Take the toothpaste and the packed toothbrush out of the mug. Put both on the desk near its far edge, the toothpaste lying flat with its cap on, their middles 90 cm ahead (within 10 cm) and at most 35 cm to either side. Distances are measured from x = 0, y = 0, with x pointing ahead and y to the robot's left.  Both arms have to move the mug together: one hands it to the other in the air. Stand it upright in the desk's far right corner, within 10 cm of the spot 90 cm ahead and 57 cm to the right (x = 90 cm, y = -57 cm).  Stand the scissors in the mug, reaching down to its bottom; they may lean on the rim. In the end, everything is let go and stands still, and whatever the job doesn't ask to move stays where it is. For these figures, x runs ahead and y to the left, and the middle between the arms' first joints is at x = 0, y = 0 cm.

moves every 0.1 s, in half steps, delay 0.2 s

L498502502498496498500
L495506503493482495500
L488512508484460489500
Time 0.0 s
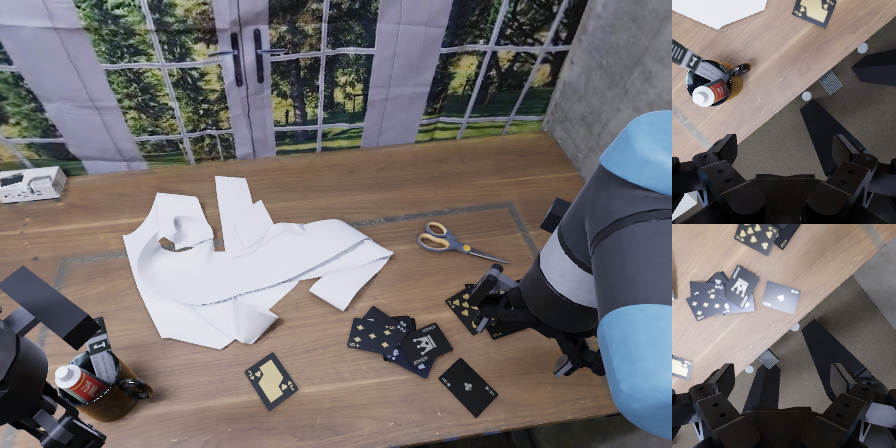C551 R553623304498600498583501444085 L428624283500600500585501447085

L481520515473432481500
L469530525460404474500
L455538534449380468500
L438546545440358462500
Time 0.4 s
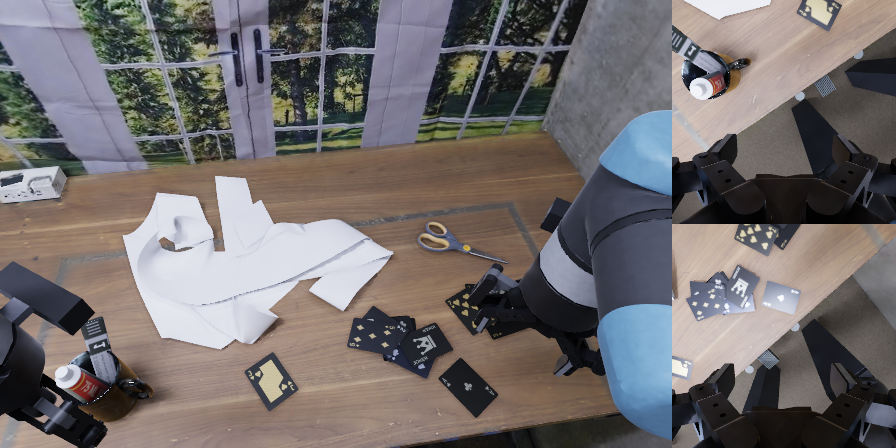C551 R553623304498600498583501444085 L427625284504600495591494460085

L420552556432342459500
L398558564427332454500
L379562569422328451500
L359566569420328450500
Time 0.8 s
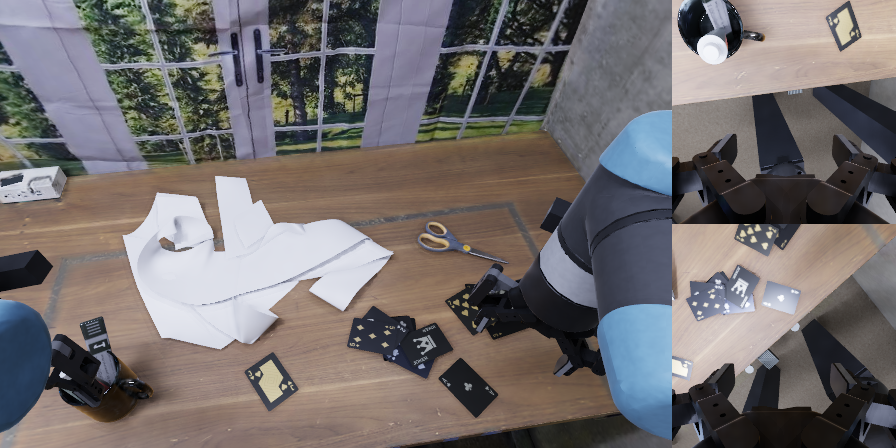C551 R553623304498600498583501444085 L421630289526595481596477517085

L345568566420336448500
L339568557424348449500
L343564546432368451500
L361556533443392457500
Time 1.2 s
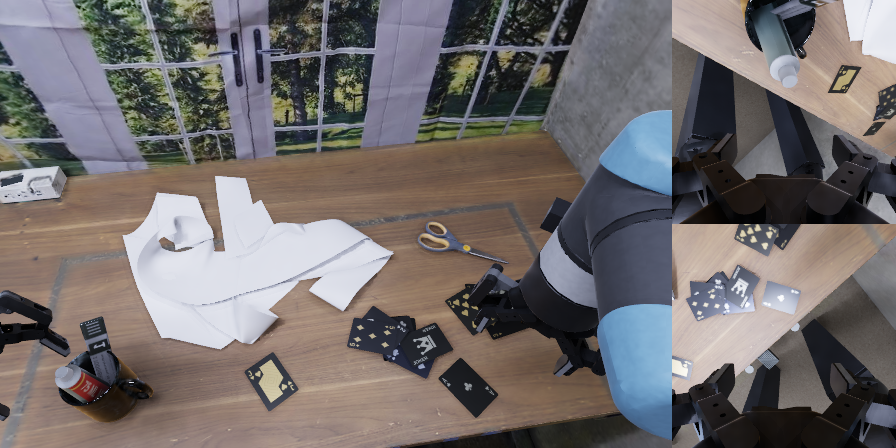C551 R553623304498600498583501444085 L405637297558580483555478581085

L392544520457420467500
L427530511472448478500
L456518506484470487500
L477510502491484492500
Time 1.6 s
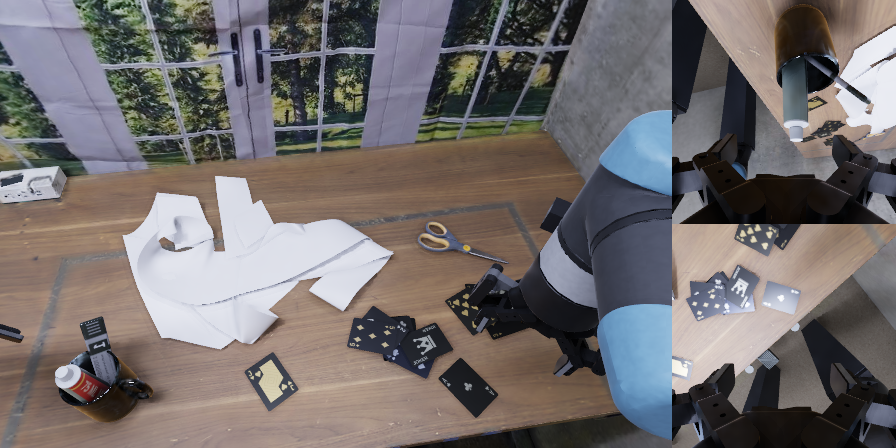C551 R553623304498600498583501444085 L389644302576565498508495600085

L490506500495492495500
L496504499
hold
hold
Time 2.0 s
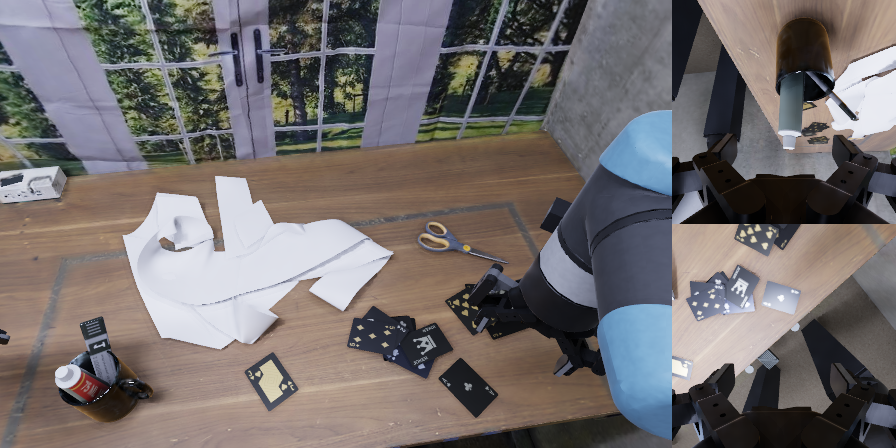C551 R553623304498600498583501444085 L385645303578562502498499600085

hold
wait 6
L506508503502500500494
L513514505502500500494
L519522506502498500488
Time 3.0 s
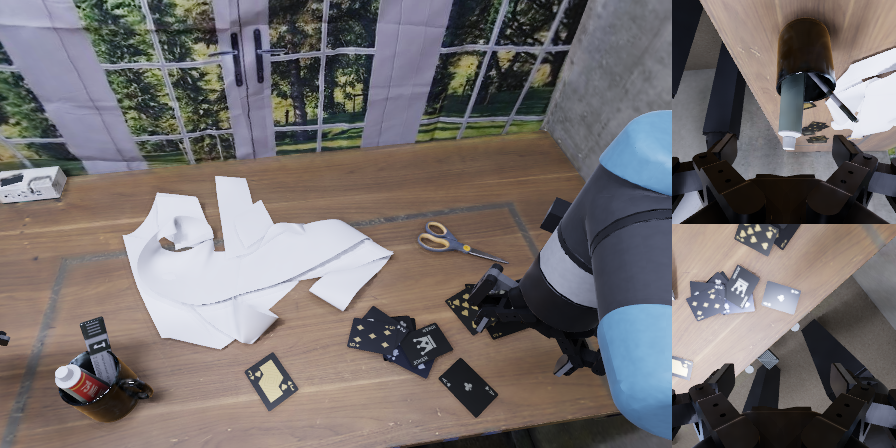C551 R553623304498600498583501444085 L385645302579561502497501600085

L525526507500498500488
L527528507500498500484
L529528508500498502488
L529528508500498502484
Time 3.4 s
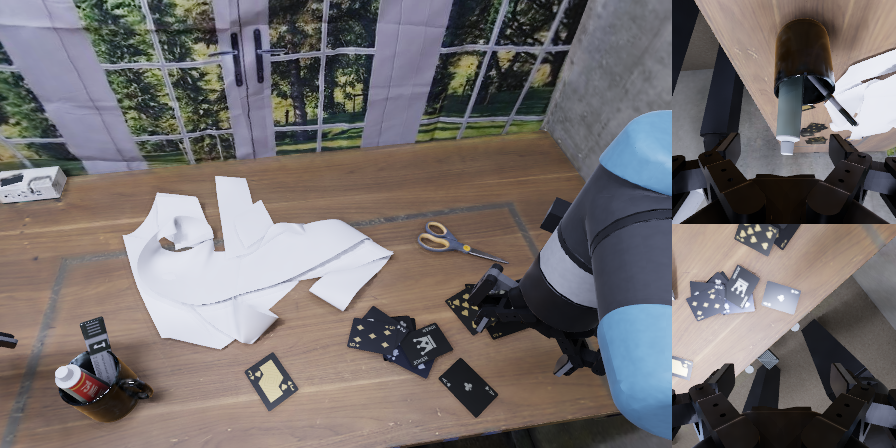C551 R553623304498600498583501444085 L386648303579561503497500600078

L529528508500498502488
L529528506500498500485
L531526506502500500489
L531526506502500500488
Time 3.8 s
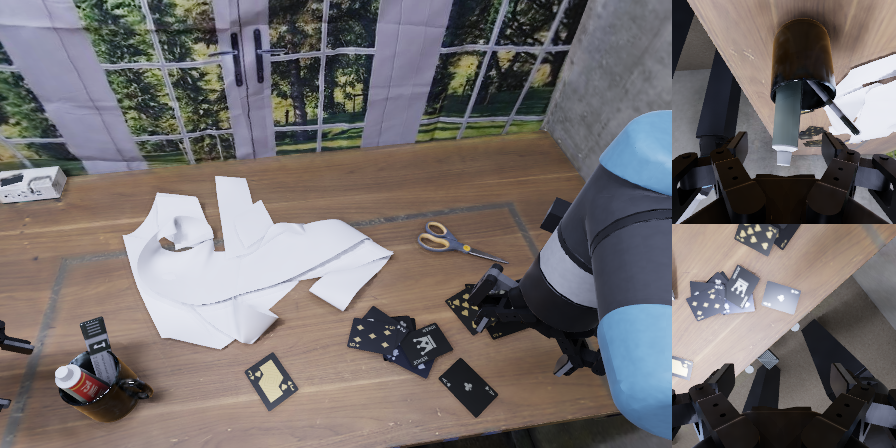C551 R553623304498600498583501444085 L389652304579561503495501600065

L531526506502500500492
L534524504502500500494
L534524502
L534522502
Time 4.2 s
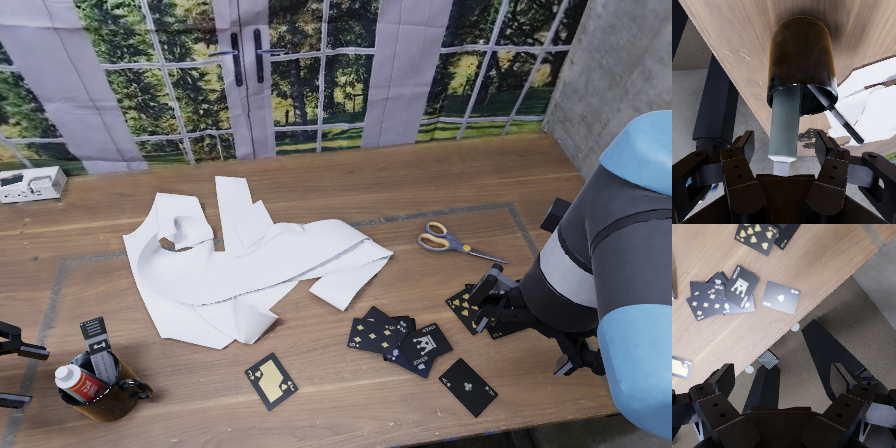C551 R553623304498600498583501444085 L392655305579561504495500600055

L536522501
L536522501
L536522501
L536522501
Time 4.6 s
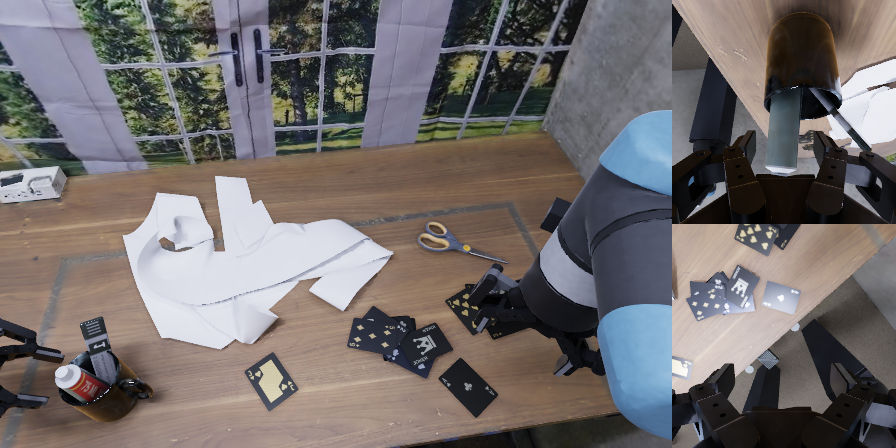C551 R553623304498600498583501444085 L396658305579561504495500600053

L536522501
L535520500
L533520500
L528516501500500500488
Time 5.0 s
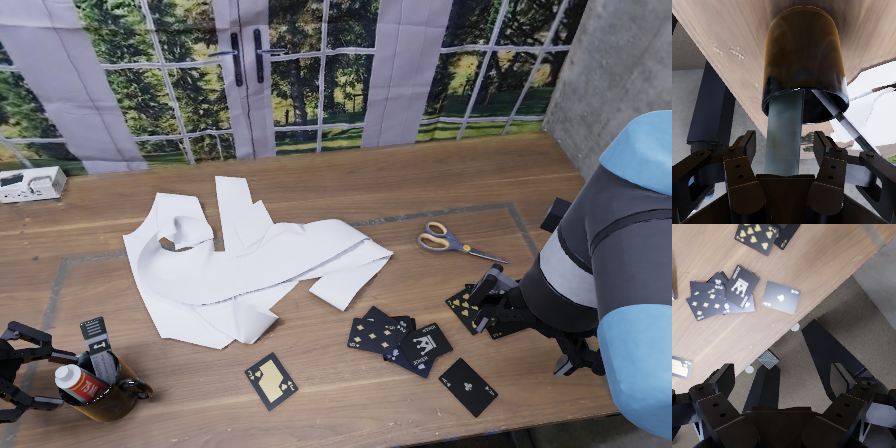C551 R553623304498600498583501444085 L400661306579561504495500600053

L524514501500500500488
L518508499500500500460
L512504500500500500460
L508502500500500500460
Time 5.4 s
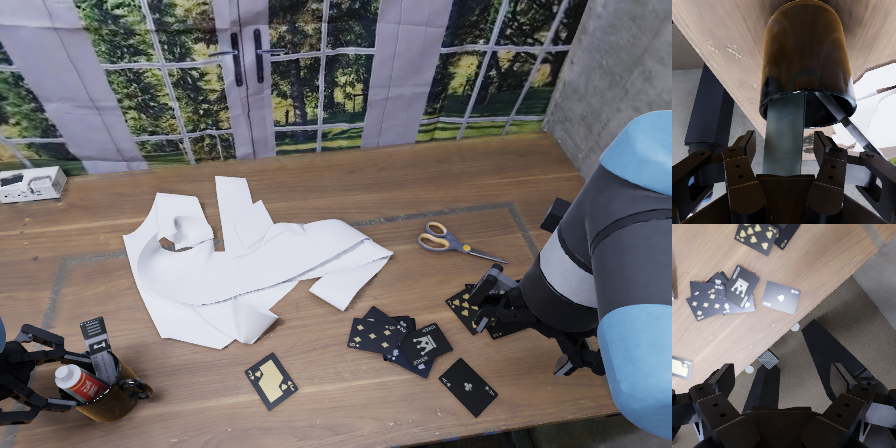C551 R553623304498600498583501444085 L403664306579561504495500600050

L506500499502502500460
L506500499502502500467
L506500499502502502475
L502474498500500502475
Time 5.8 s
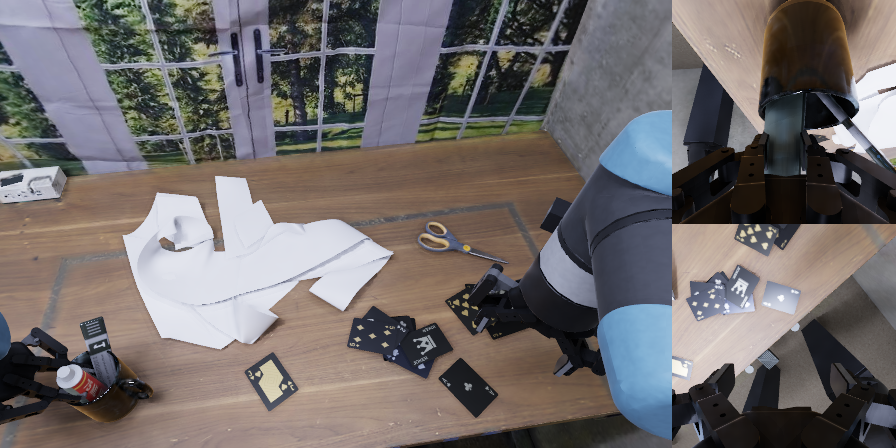C551 R553623304498600498583501444085 L404664306579561504494501600025

L500450498500500502475
L498410498
L498376500
L498346500
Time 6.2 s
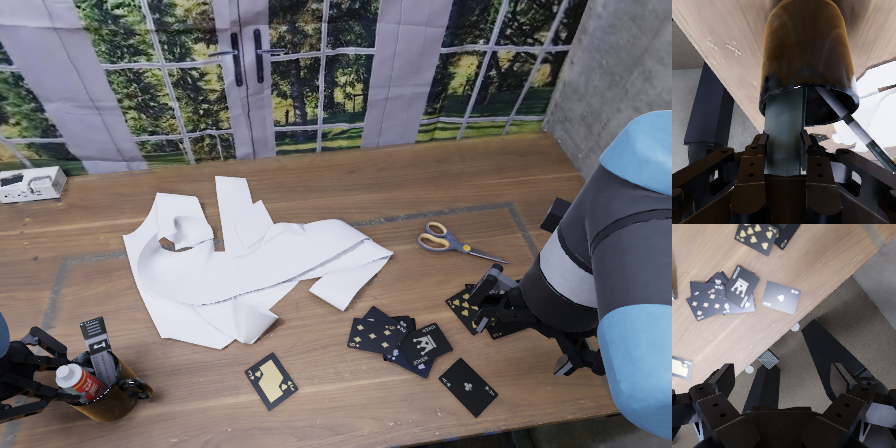C551 R553623304498600498583501444085 L404662306579561504495501600025

L500326500
L500360498
L506366503503506505490
L511374508506512509490
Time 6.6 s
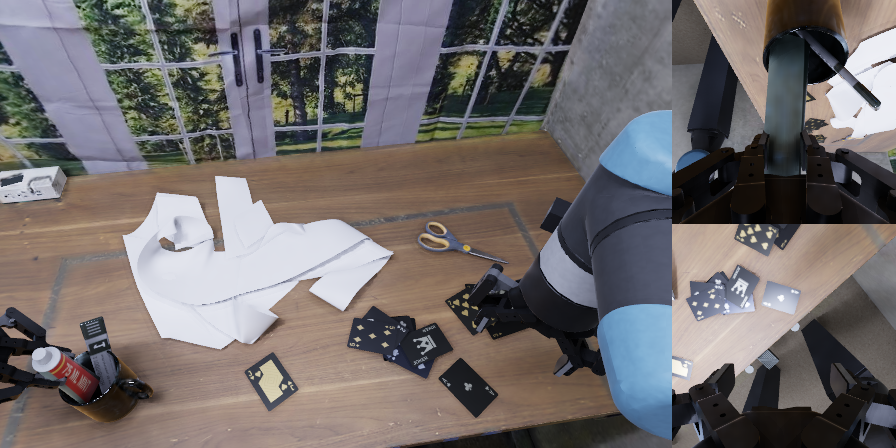C551 R553623304498600498583501444085 L404646306579561504495501600025

L521390520508522520490
L529402532511532527490
L537418540514538535490
L542430547515544539490
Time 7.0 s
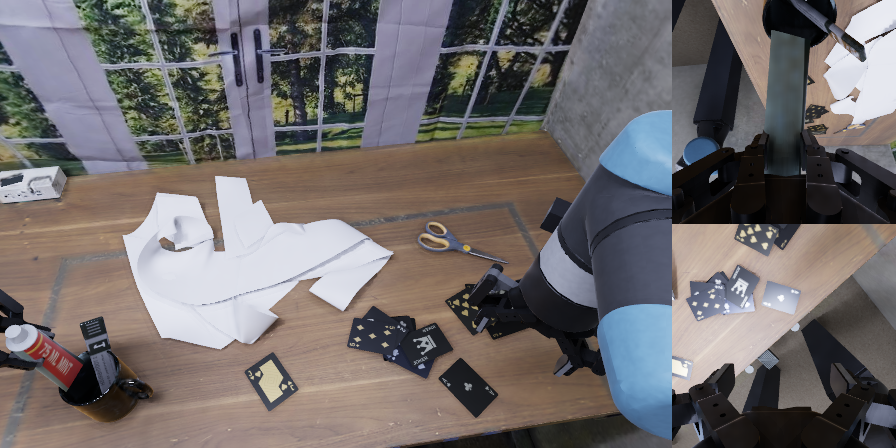C551 R553623304498600498583501444085 L405632307577564501499500600025

L544436549517548542490
L545440551516548544490
L545440553518550544490
L545440553518550544490
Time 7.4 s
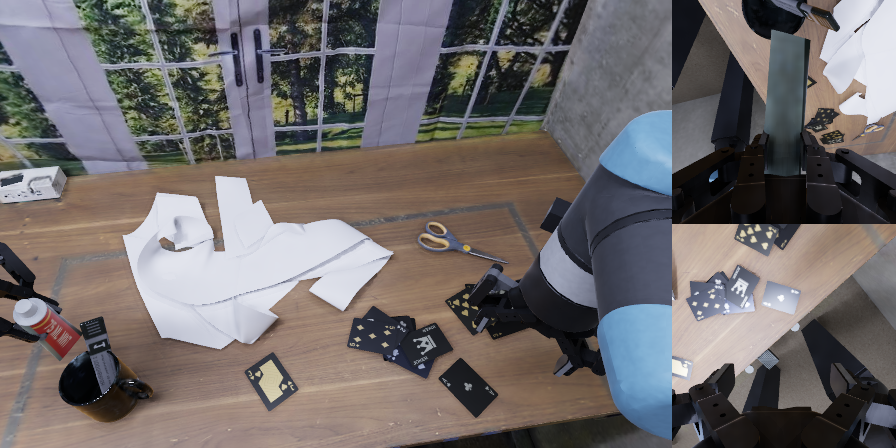C551 R553623304498600498583501444085 L409624312566575493516495599025

L546440556518550544490
L546440556518550544490
L546440556518550544490
L546440556518550544490
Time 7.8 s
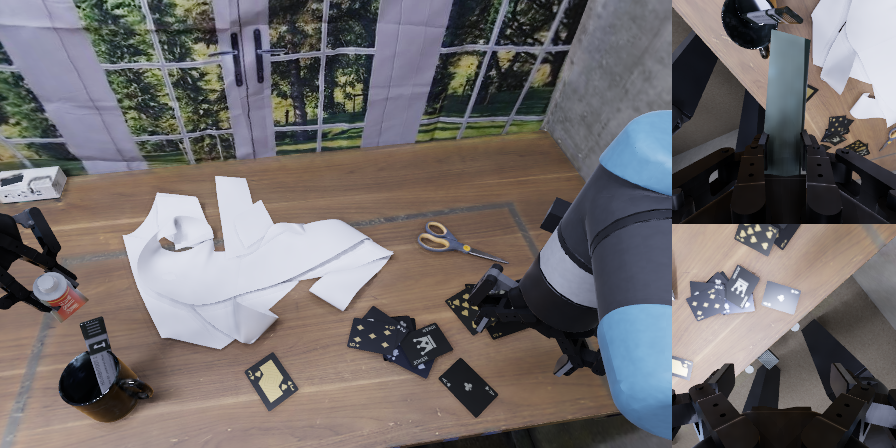C551 R553623304498600498583501444085 L414617319549586486537494593025

L545440555518550544490
L545442555518550544490
L535454543514538535490
L525468529510526524490
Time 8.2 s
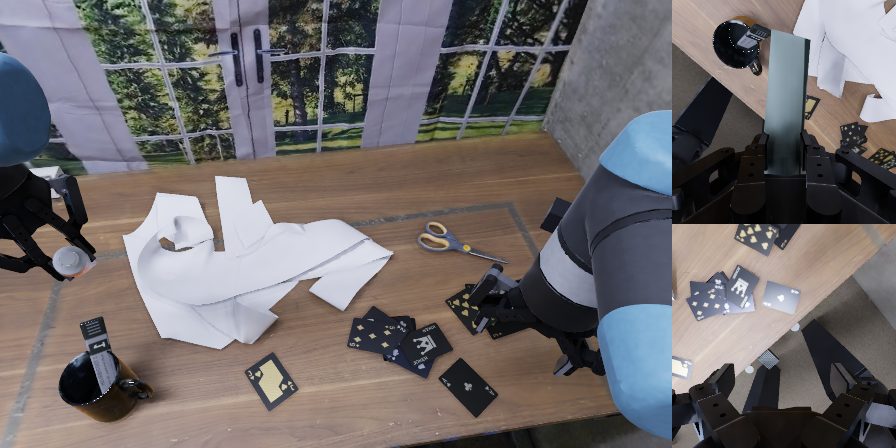C551 R553623304498600498583501444085 L420611326530594484556496583025

L515482517506516513490
L509490508503508507490
L505494505
L502498502
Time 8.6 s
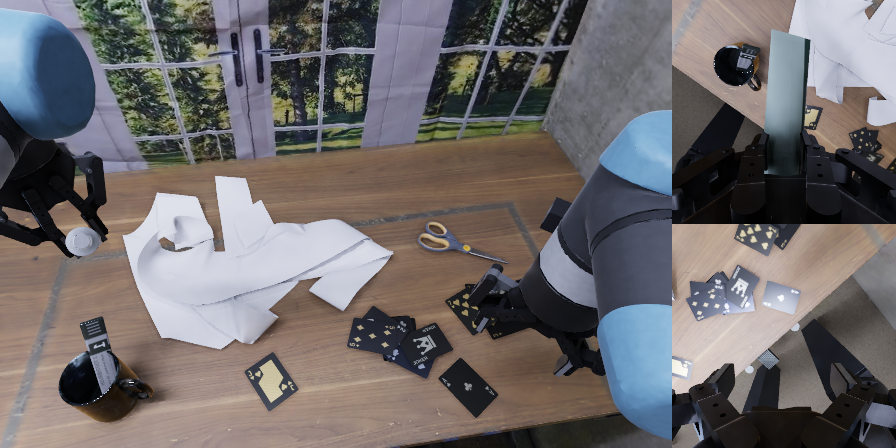C551 R553623304498600498583501444085 L423606330517598486566500575025

L502498502
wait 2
L504502511502504500490
L513512539506510501490
L526528586514520503490
L547548641522532502490
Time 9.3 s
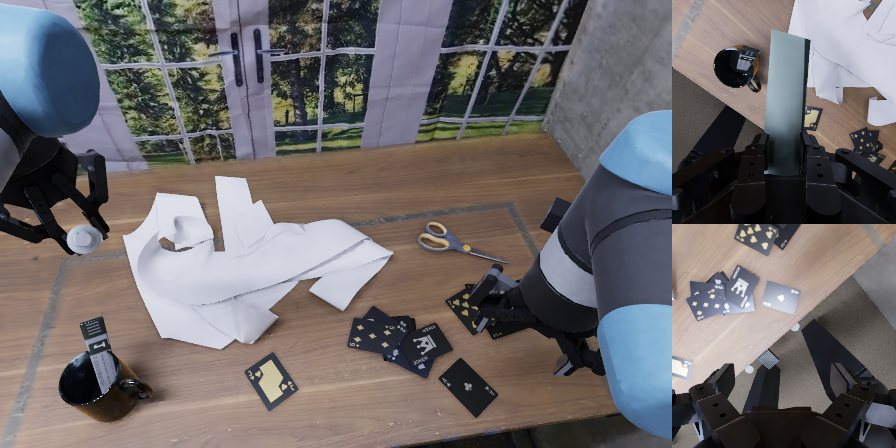C551 R553623304498600498583501444085 L423606330516598486567500574025

L571570697530544504490
L598594745540556504490
L584580701532546504490
L608598726538554505490
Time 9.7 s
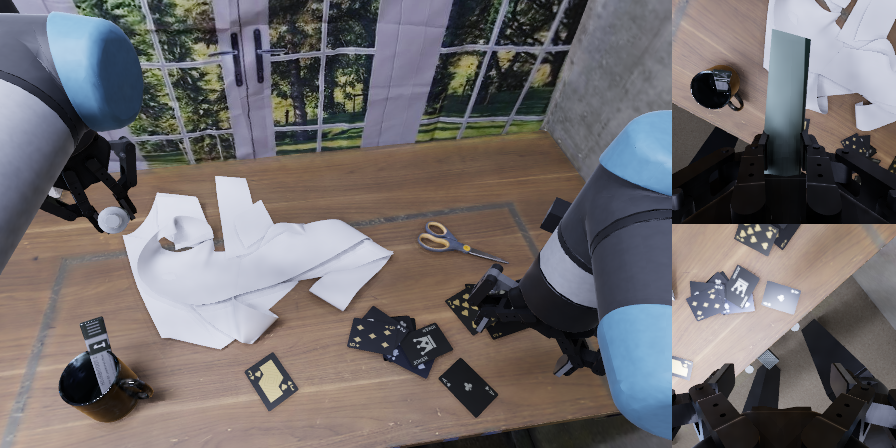C551 R553623304498600498583501444085 L428611345514599492575495566025

L633618743544560506490
L611598696536550505490
L642620720542558506490
L608590659531544506490
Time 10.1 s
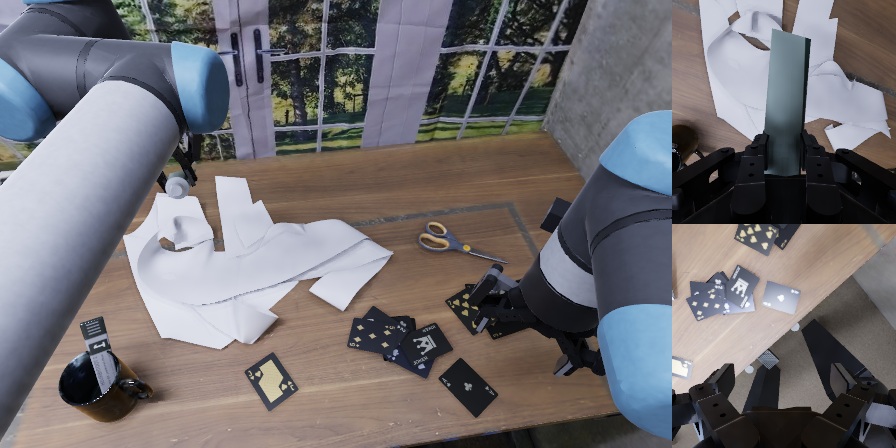C551 R553623304498600498583501444085 L440623372512599504588488546025

L640616683537552507490
L672642699545560511490
L646618662537550507490
L675642672543556510490
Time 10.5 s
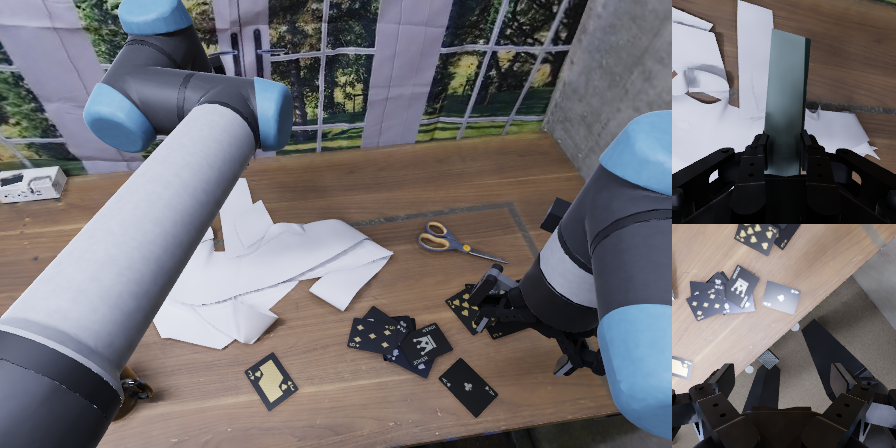C551 R553623304498600498583501444085 L455636395512598517596484525025

L632606621531542508490
L655626625537546509490
L674642624541550510490
L643616596533542508490
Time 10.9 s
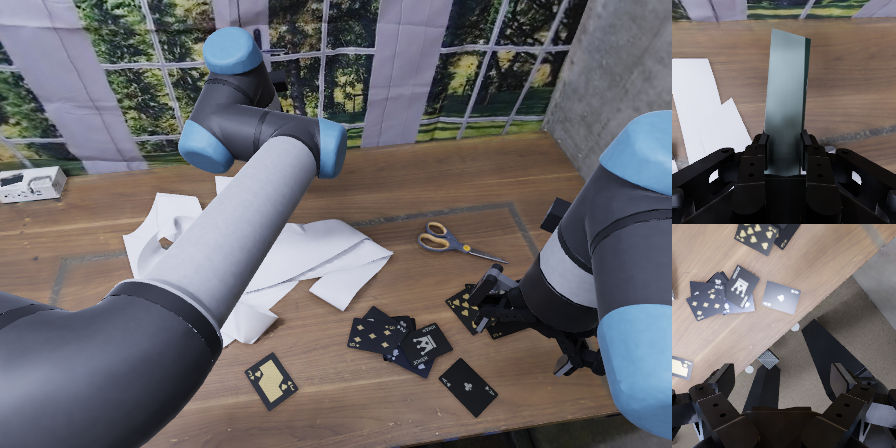C551 R553623304498600498583501444085 L474652415513595530599486501025

L656626593537544509490
L656628578537542509490
L654626570535542511490
L638616555533536510490
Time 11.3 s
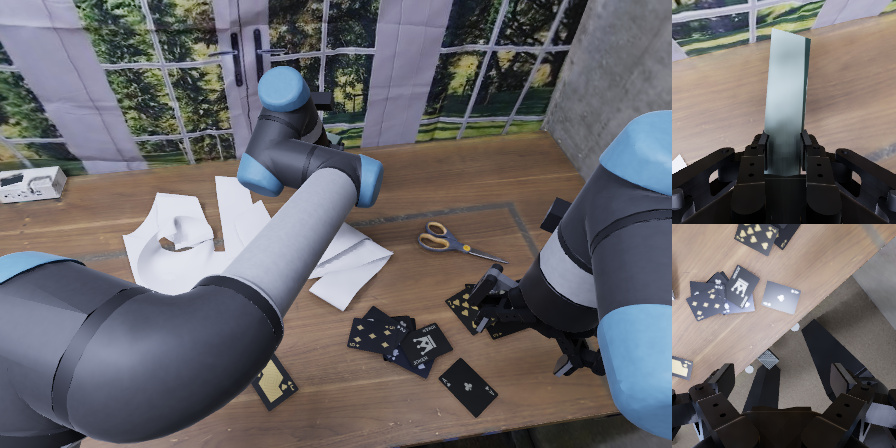C551 R553623304498600498583501444085 L492667428517590541598491481025

L607590539525528507490
L571560524517518505490
L542534512510512502490
L523518506506506501490
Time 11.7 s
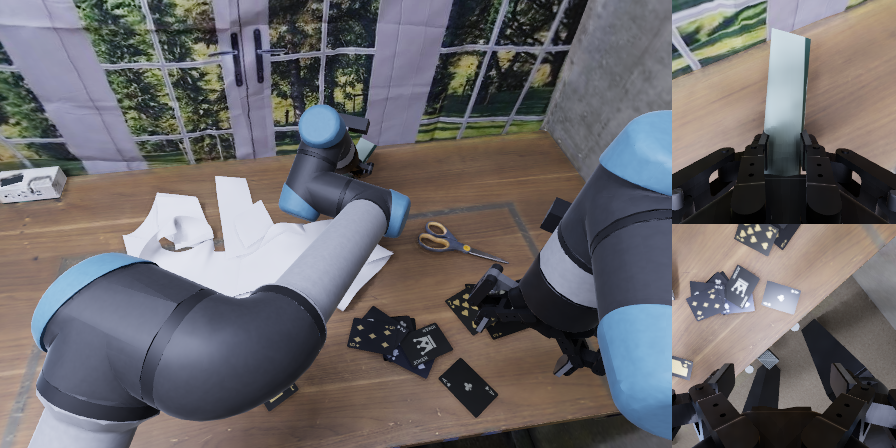C551 R553623304498600498583501444085 L508680435520585549594498465025

L514508503
L508504501
L506502501
L504500501
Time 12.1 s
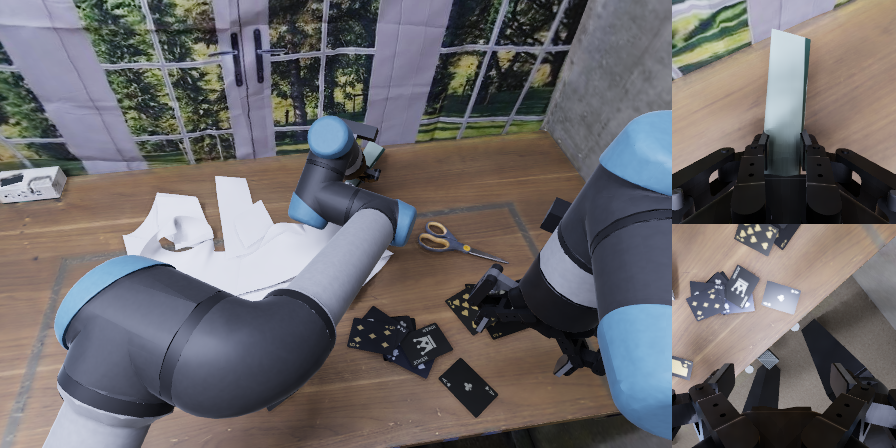C551 R553623304498600498583501444085 L511684436521583551593500462025

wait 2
L502508500
L502518500
L502528500
L500536500
L500538500
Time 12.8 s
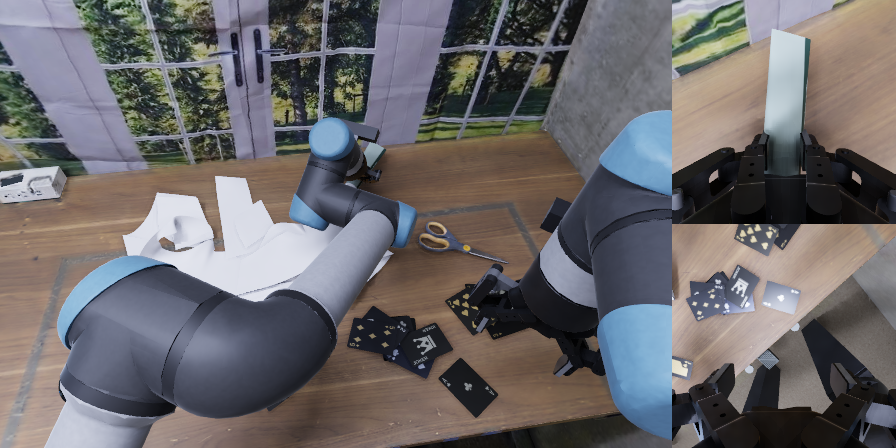C551 R553623304498600498583501444085 L512684436521583552592500462025

L500538500
L500534498
L500530498
L498522498500500500535
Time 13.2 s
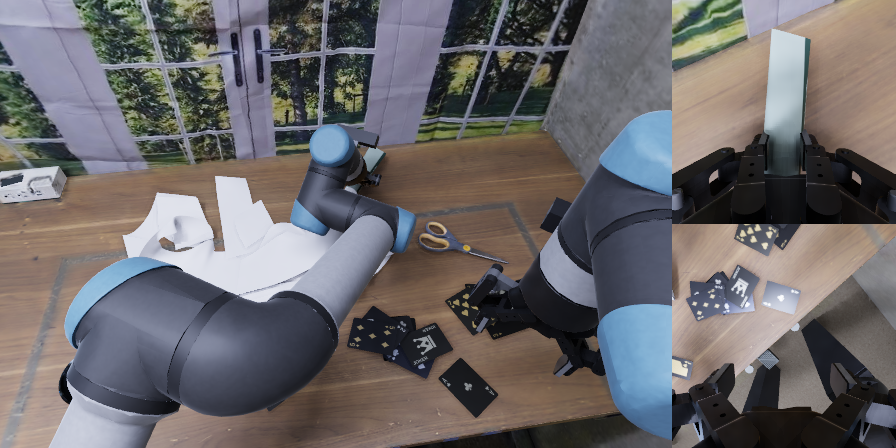C551 R553623304498600498583501444085 L512688437522583552592500462025

L498516498498500500535
L498512498498500500535
L498510498498500502535
L497476493498500502535
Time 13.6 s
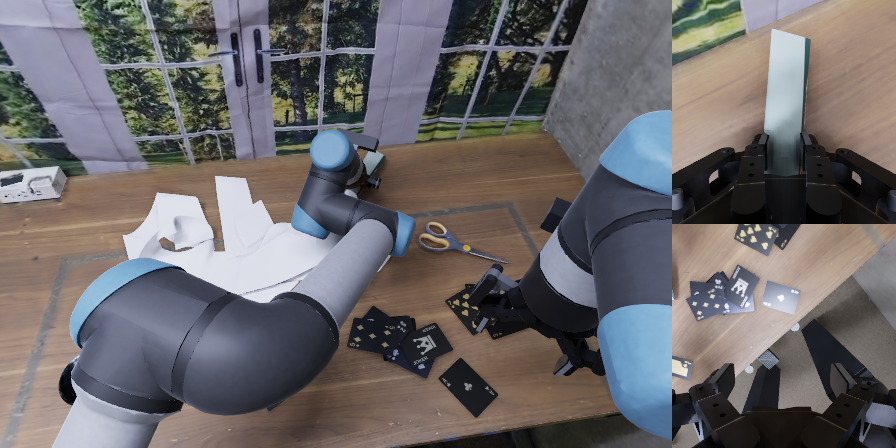C551 R553623304498600498583501444085 L512691437522583552592500462025

L494442491500500500520
L479414474500500500505
L463390456
L441382434
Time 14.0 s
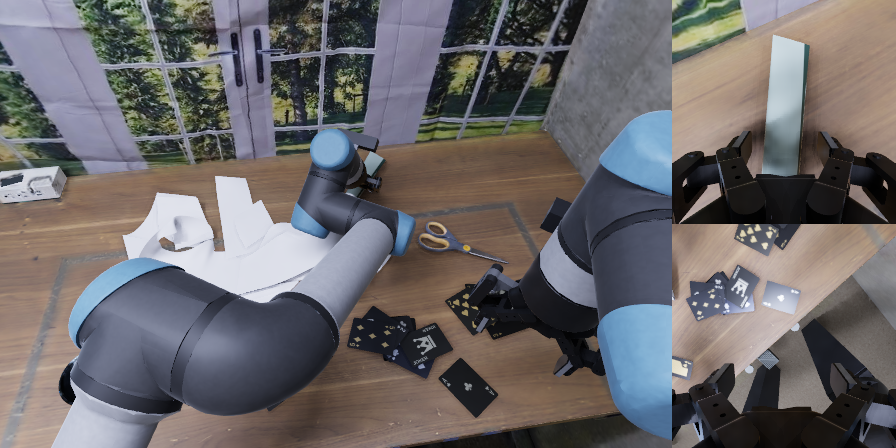C551 R553623304498600498583501444085 L512689436521583551592500462060

L423380414
L409380401
L425408421
L420408416
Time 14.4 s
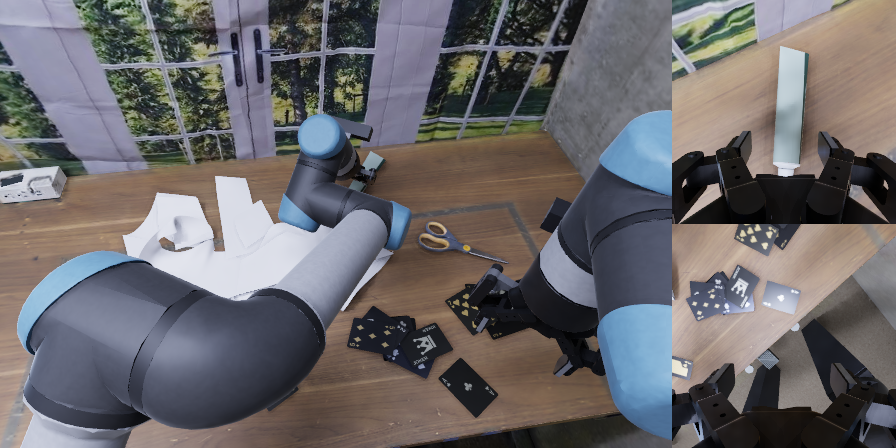C551 R553623304498600498583501444085 L507677430521583551592500462060

L442434438
L457452457
L473468472
L485480485
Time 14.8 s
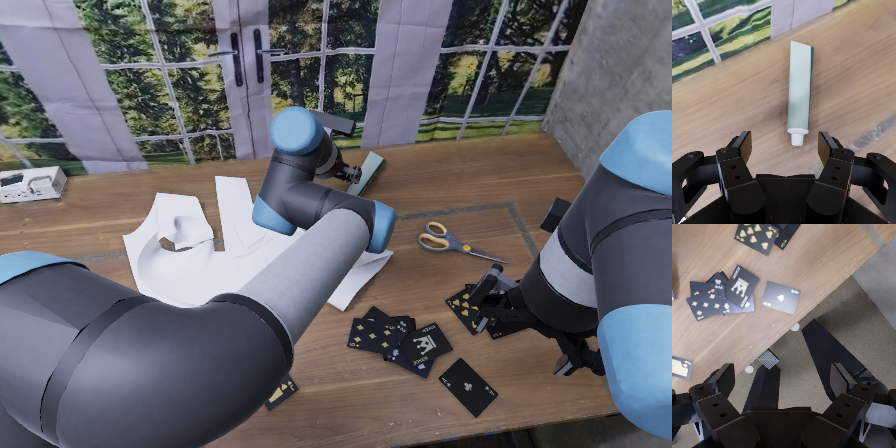C551 R553623304498600498583501444085 L498667420521583551592500462060

L491486492
L493488497
L494490497
L494490497
